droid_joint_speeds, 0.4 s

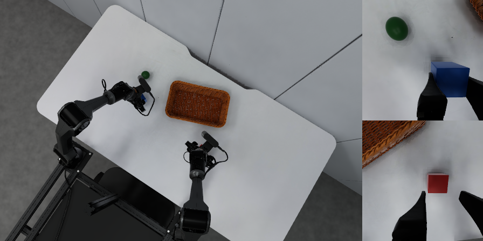R joints 24 102 -57 -12 42 42, 317 -184 89, 17 -3 -98, -18 -98 0, 67. L joints -13 116 -67 -3 33 14, 380 209 51, 15 -6 -99, -38 -92 -1, 48. Camera 211 -145 1432, 14 9 -99, 54 -84 0

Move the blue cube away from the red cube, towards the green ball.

[-0.03, 0.26, 0.04, -0.08, -0.26, 0.08, 0.34, 0.01, 0.11, 0.07, -0.02, -0.18, 0.03, 0.95]
